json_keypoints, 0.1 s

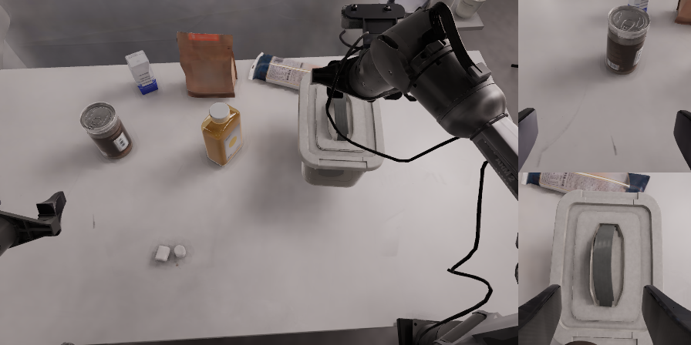R 391 -183 279, 50 -5 -87, -12 -99 -1, 59. L 262 365 203, 82 -5 -57, -6 -100 0, 98. Camera -1 9 739, 47 -4 -88, -8 -100 0
{"right": {"points": [331.2, -176.9, 382.7, 395.7, -144.1, 279.2, 386.5, -222.1, 278.6]}, "left": {"points": [164.0, 371.2, 270.8, 258.9, 306.2, 202.8, 266.0, 423.9, 202.4]}}

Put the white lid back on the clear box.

{"done": true}
